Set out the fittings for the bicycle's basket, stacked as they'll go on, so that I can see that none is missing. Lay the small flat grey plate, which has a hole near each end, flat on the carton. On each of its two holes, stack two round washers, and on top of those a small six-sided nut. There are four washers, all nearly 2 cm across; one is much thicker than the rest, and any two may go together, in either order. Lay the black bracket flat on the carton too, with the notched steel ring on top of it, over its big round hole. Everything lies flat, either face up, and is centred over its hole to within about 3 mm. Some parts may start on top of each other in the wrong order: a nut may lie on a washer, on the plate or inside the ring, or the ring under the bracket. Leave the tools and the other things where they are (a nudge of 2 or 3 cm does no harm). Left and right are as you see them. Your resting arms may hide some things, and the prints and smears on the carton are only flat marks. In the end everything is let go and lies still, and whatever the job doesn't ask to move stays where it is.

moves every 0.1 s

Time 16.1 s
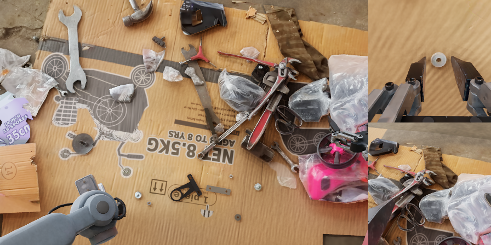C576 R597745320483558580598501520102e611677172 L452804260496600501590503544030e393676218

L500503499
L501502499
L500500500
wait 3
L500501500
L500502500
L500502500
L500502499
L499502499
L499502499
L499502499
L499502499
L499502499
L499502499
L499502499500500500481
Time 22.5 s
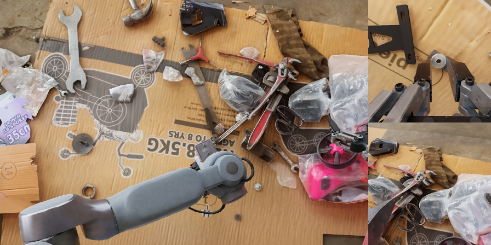C576 R597745320483558580598501520102e611677172 L518805280496600500590504544018e443699247

hold
Le497498504
Le497498504
L500500502
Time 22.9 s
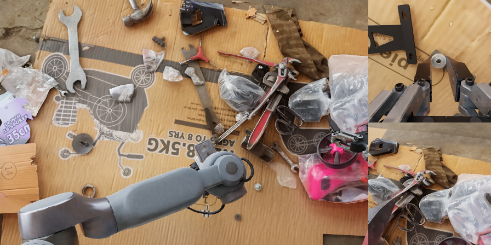C576 R597745320483558580598501520102e611677172 L518805280496600500590504544018e442699248

hold
hold
hold
L500500500500500499514
L500500500500500499514
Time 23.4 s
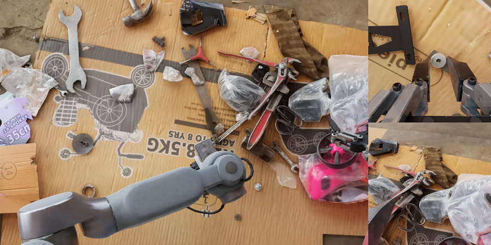C576 R597745320483558580598501520102e611677172 L518805280497600500590503544025e442699248

L499500500500500500510
hold
hold
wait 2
L500497500
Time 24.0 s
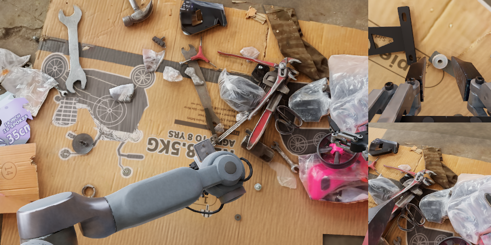C576 R597745320483558580598501520102e611677172 L518805280496600500590503544031e442699248

L500495500
L499490500
L496486501
L485476499e476491509
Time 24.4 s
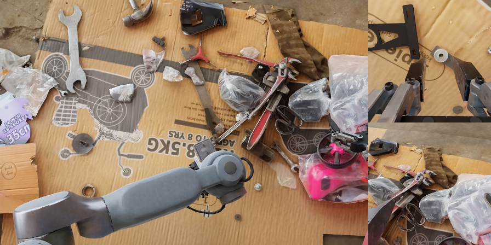C576 R597745320483558580598501520102e611677172 L517800279496600500590503544031e438698248

L473468498e463487508
L457471498
L451476493
L443487491
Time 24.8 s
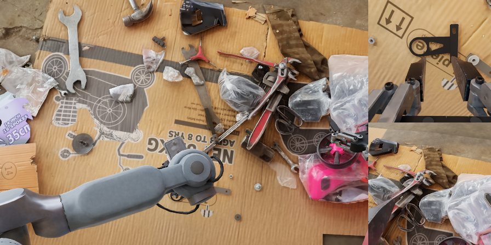C576 R597745320483558580598501520102e611677172 L499790278496600500590503544031e420691248

L443493491
L443502491
L443509491
L453518492
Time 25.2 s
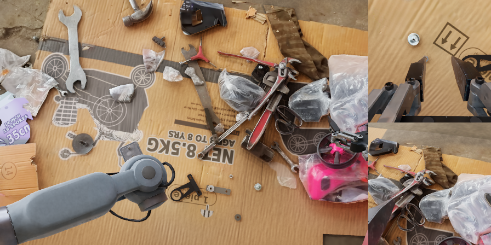C576 R597745320483558580598501520102e611677172 L476792276497600501590502543031e403682242

L463524494
L479522496
L486517498
L496509499
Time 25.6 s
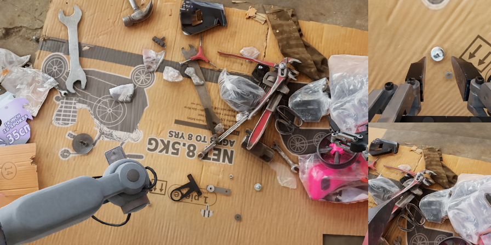C576 R597745320483558580598501520102e611677172 L469799275497600501590503544031e400680240

L499504498
L500501498
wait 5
L500504501
L500507501
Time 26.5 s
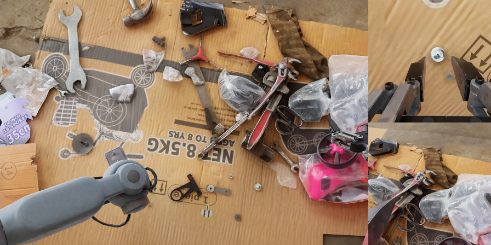C576 R597745320483558580598501520102e611677172 L469801275497600501590503544031e400680239

L499508500
L499508500
L499508500
L499505499
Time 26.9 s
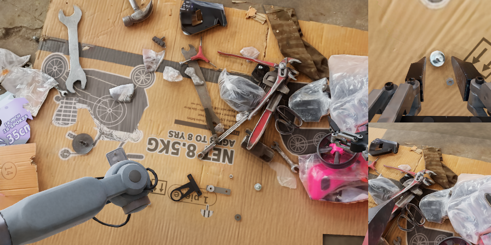C576 R597745320483558580598501520102e611677172 L469803275497600501590503544031e401681240

L499503499
L499502500
hold
hold
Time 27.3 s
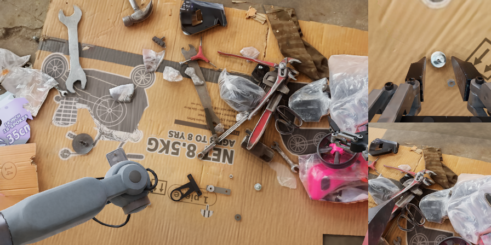C576 R597745320483558580598501520102e611677172 L469804275497600501590503544031e402682240

hold
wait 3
L499500500500500500480
L499500500500500500480
L499500500500500500485
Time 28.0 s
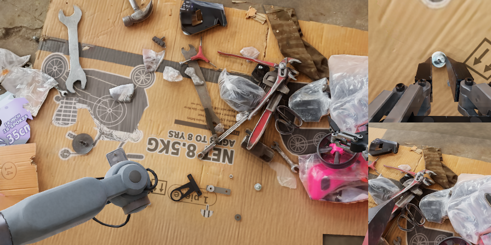C576 R597745320483558580598501520102e611677172 L469804275497600501590503544017e401682240

L499500500500500500494
L499500500500500500494
L499500500500500500494
L499500500500500500504
hold
L501494500
L502487500
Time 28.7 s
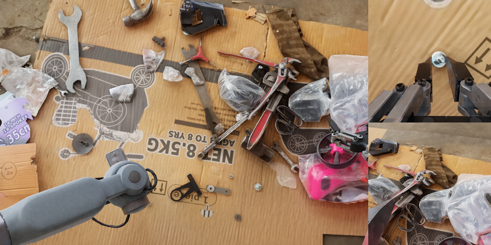C576 R597745320483558580598501520102e611677172 L468803275497600500590503544017e401682240

L517475502
L530466505
L551468508
L561475509
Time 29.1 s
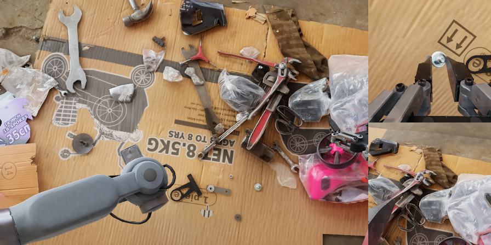C576 R597745320483558580598501520102e611677172 L481792275496600500590504544017e406684242

L566485508
L564493507
L561504506
L559511506
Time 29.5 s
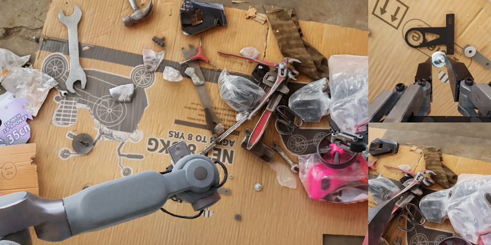C576 R597745320483558580598501520102e611677172 L507790276498600501590502544017e425694248

L546520504
L534526504
L516524503
L505517502
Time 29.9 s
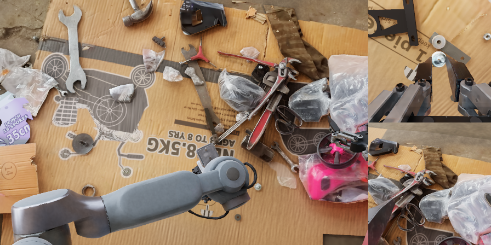C576 R597745320483558580598501520102e611677172 L520799277497600500590502544017e439698249

L499509502e504498508
L501503500e502498508
L501499503
L500499502
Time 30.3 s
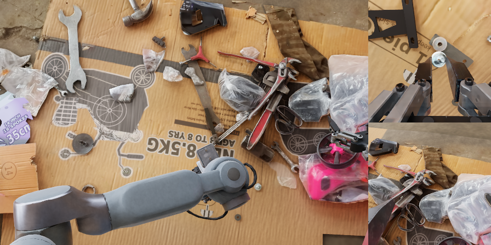C576 R597745320483558580598501520102e611677172 L520800277497600500590503544017e440697251

hold
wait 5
L499502502500500500508
L498504504
L497506505
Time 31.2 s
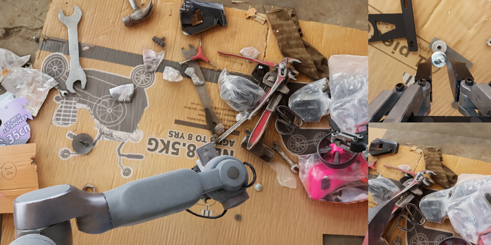C576 R597745320483558580598501520102e611677172 L519801278497600501590503544017e440697252

L497506506
L498505506e501496511
L499503505e500495513
L498502504
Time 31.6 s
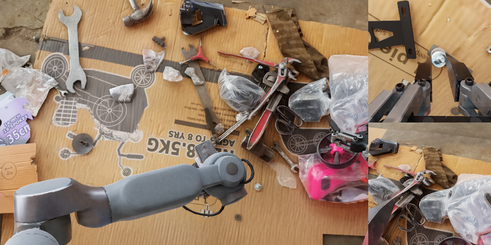C576 R597745320483558580598501520102e611677172 L519803279497600500590502544017e440696254

L498503501
L499504500
L500503500
L501502499e502498506
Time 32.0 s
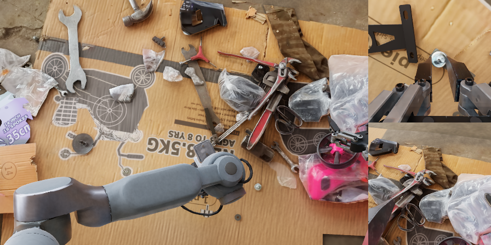C576 R597745320483558580598501520102e611677172 L518804280497600500590503544017e440696255

L502501499e501498506
hold
hold
hold
hold
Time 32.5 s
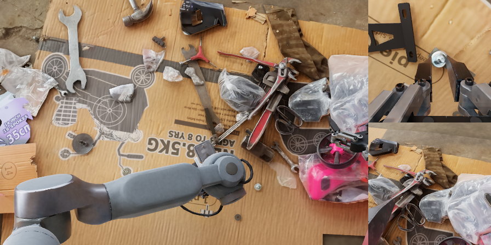C576 R597745320483558580598501520102e611677172 L518804280497600501590503544017e440695256

L500500500500500500536
L500500500500500500536
L501500499500500500526
L500500499500500500508
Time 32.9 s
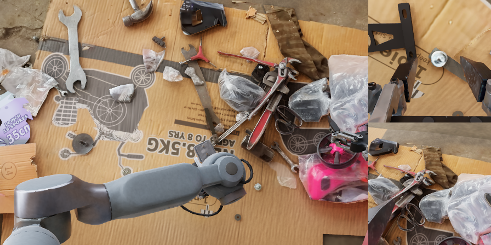C576 R597745320483558580598501520102e611677172 L518804280497600501590503544051e440695256

hold
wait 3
L500496500
L501492500
L498487500
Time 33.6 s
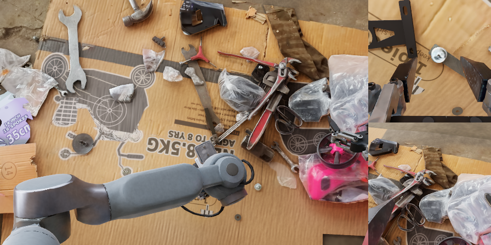C576 R597745320483558580598501520102e611677172 L518802279497600500590503544052e438695256

L496483502
L481476501e475489508
L468469501e461483507
L450472500
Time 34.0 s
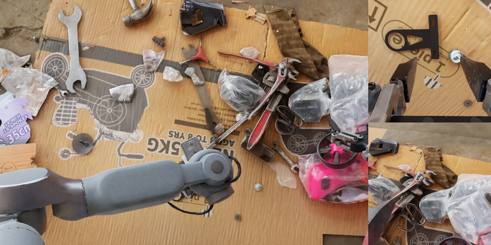C576 R597745320483558580598501520102e611677172 L508793279496600500590503544052e427690258

L445476497
L440483497
L440487497
L438492496
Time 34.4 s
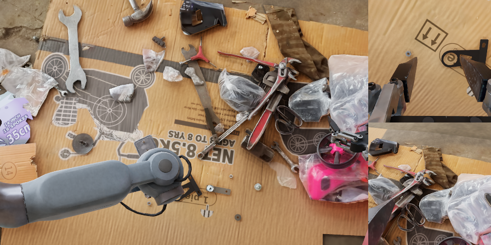C576 R597745320483558580598501520102e611677172 L483787279497600501590503544052e405679253

L437495496
L436500496
L436503496
L436508496e472472474
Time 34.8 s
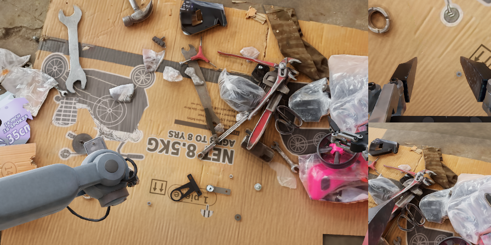C576 R597745320483558580598501520102e611677172 L457788278497600501590502543052e389665246

L436512496e477476475
L446519496
L454524498
L474521499
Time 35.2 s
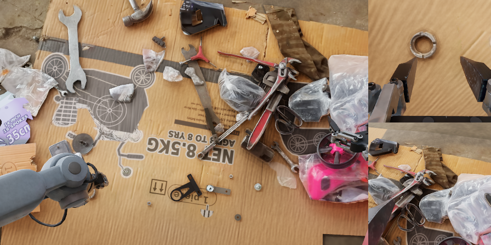C576 R597745320483558580598501520102e611677172 L439795278498600501590502543052e383659240

L484517499
L495509499
L499504499
L499501499
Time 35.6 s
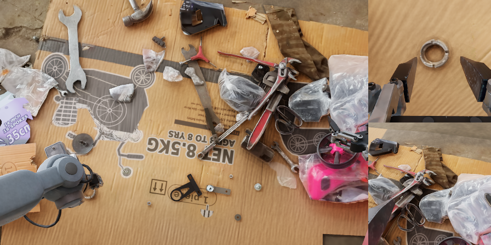C576 R597745320483558580598501520102e611677172 L436799278497600501590503544052e384660239

hold
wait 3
L499504499
L498506499
L497507499
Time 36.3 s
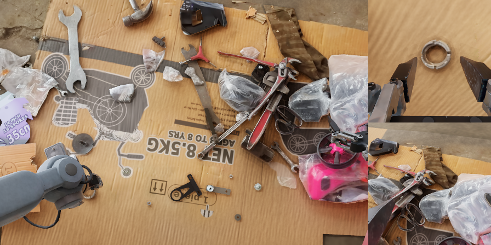C576 R597745320483558580598501520102e611677172 L435800277497600501590503544052e384661239

L498505499
L499505499
L500507500
L499506500
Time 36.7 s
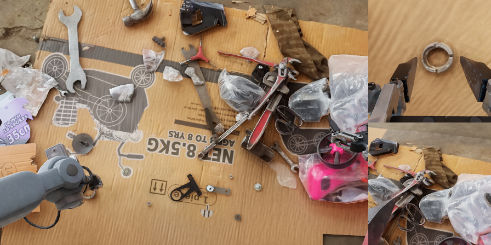C576 R597745320483558580598501520102e611677172 L435802277497600501590502544052e385662239

L499504500
L499503500
hold
hold
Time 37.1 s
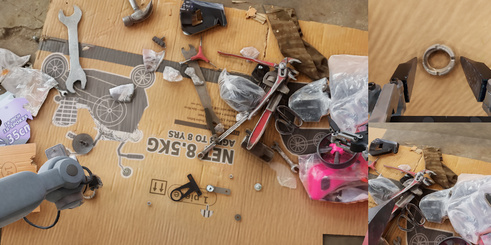C576 R597745320483558580598501520102e611677172 L435803277497600501590503544052e385662240

hold
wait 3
L500500500500500501478
L500500500500500501478
L500500500500500500484
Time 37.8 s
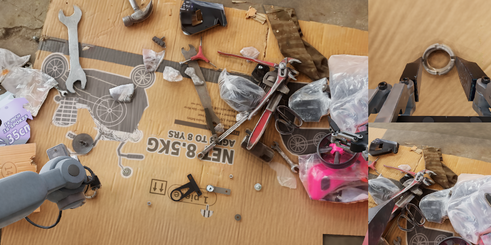C576 R597745320483558580598501520102e611677172 L435803278497600501590503544038e385663240

L498500499500500500492
L498500499500500500492
L498500499500500501492
L498500499
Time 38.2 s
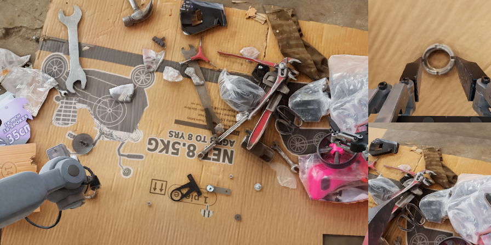C576 R597745320483558580598501520102e611677172 L435803277496600501590503544038e385662240

hold
L501493499
L502487499
L518475500
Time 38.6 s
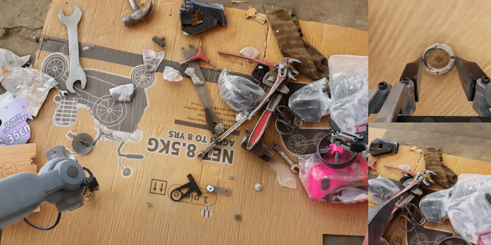C576 R597745320483558580598501520102e611677172 L435800276495600500590505544038e385662239

L532467501
L552468503
L560473503
L569482501501500497490
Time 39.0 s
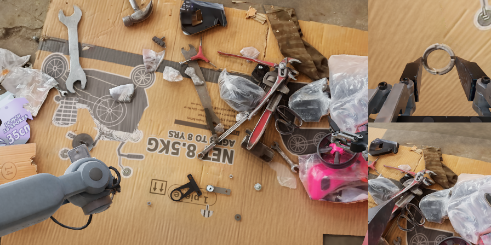C576 R597745320483558580598501520102e611677172 L453790274494600500590505544038e388666241

L567488500e529537505
L566495498e535540504
L566500497
L563507498
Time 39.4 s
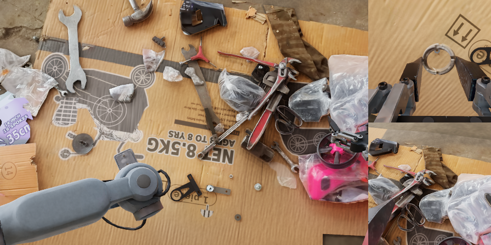C576 R597745320483558580598501520102e611677172 L478789271496600500590504544038e402680243

L560513497
L548520498
L536526500
L517523501
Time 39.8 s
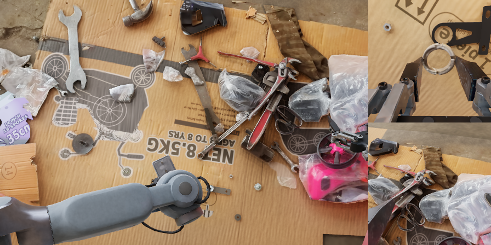C576 R597745320483558580598501520102e611677172 L496797269497600501590503544038e416690245

L507517501
L501508502
L502502502
L503499502
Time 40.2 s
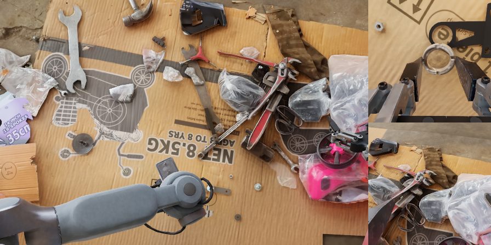C576 R597745320483558580598501520102e611677172 L497800269496600500590504544038e419692245

L503499502
L503498502
L503498502
L502499502
L502499502
L501499501
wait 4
L499501503500500500507
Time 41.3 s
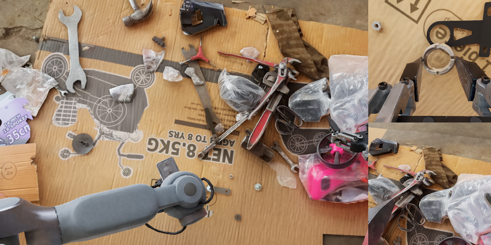C576 R597745320483558580598501520102e611677172 L497800269496600501590503544038e419692245

L498503506
L496504507
L496504507
L497504506
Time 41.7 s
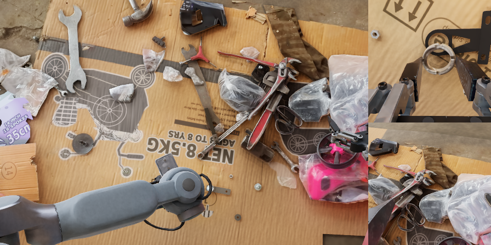C576 R597745320483558580598501520102e611677172 L496801272496600501590503544038e419692246

L496504507
L497504506
L497504506e500497508
L497504506e500497509
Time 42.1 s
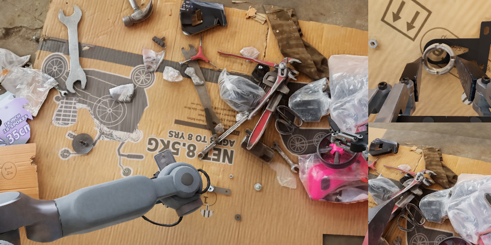C576 R597745320483558580598501520102e611677172 L496803275497600501590503544038e419691248

L497504504
L497505500
L498504497
L499503497
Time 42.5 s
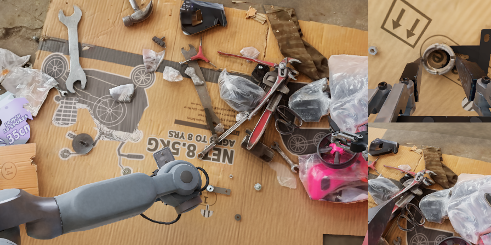C576 R597745320483558580598501520102e611677172 L495804276496600501590503544038e419691249

L500502497
L500502497
L500502497
L499502497
L500501498
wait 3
L500500499
L499500499
hold
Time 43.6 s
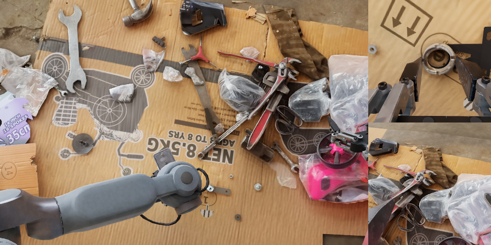C576 R597745320483558580598501520102e611677172 L495804275496600501590503544038e420691249

hold
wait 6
L500500500500500500519
L500500500500500500519
L500500500500500500514
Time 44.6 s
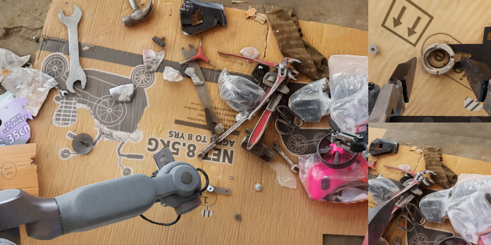C576 R597745320483558580598501520102e611677172 L495804275496600501590503544054e419691249

hold
hold
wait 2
L501496500
L501492500
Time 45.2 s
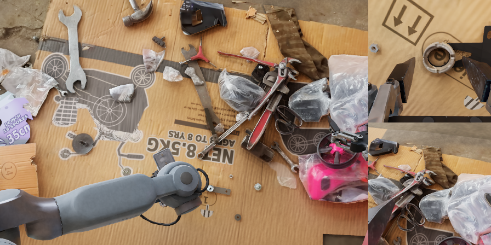C576 R597745320483558580598501520102e611677172 L495803274496600500590503544056e419690249

L499486500
L497482501
L481479497500495500500
L466476492501491500500
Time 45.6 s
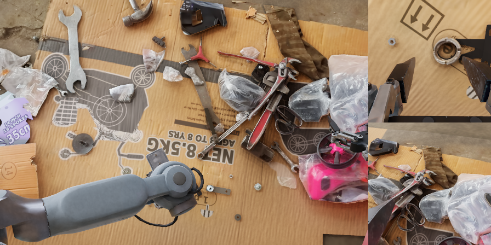C576 R597745320483558580598501520102e611677172 L489796273496600500588504548056e413688247

L457493488501490500500
L463509485500491499500
L476516491500494500500
L489515497500496500500
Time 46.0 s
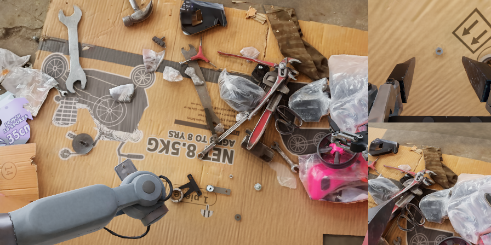C576 R597745320483558580598501520102e611677172 L476799268496600500582503557056e403683241

L499508502
L499503502
L501500503
L501500502
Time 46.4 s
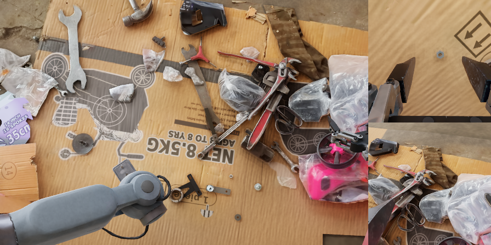C576 R597745320483558580598501520102e611677172 L476800269496600500582503558056e403683241

hold
hold
hold
L501503501500500500464
L501506501500500500464
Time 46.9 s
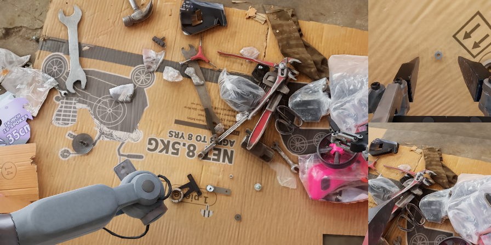C576 R597745320483558580598501520102e611677172 L476801269497600500581503558038e404683241

L500508500500500501474
L499505499500500501492
L499505499
L499506498
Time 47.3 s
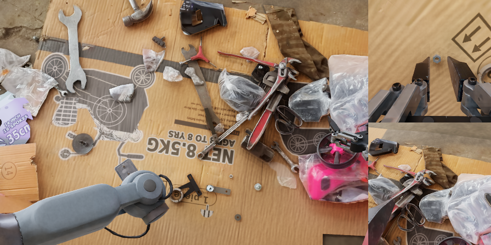C576 R597745320483558580598501520102e611677172 L476803270496600500581503558021e405684241

L499505498
L500503498
L500502498
L500501498
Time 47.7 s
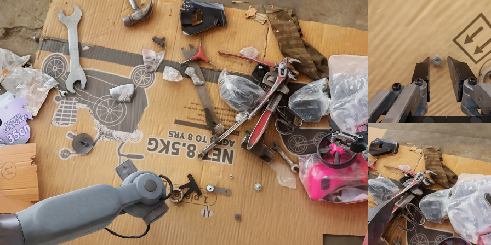C576 R597745320483558580598501520102e611677172 L476804270496600500581503558021e405685241

L499501498
hold
L499500498
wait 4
L499500499500500500480
L499500500500500500480
L500500500500500500489
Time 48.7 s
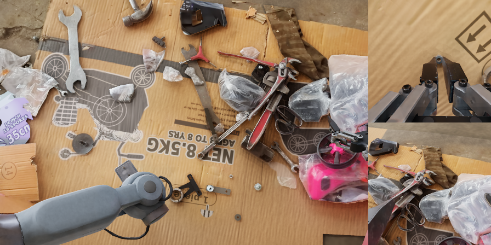C576 R597745320483558580598501520102e611677172 L476804269496600500581503558008e405685241

L501500501500500500493
L501500501500500500493
L501500501500500500493
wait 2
L502493501
L503486501
L518474505500503499493
